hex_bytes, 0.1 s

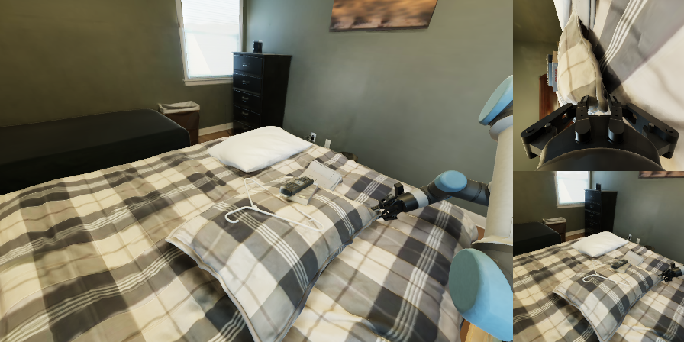R 537 593 692, -89 44 -6, 44 90 2, 37. Camera 685, 2 51 86, 100 -5 0

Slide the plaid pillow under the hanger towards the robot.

7FE8037B3800800800390
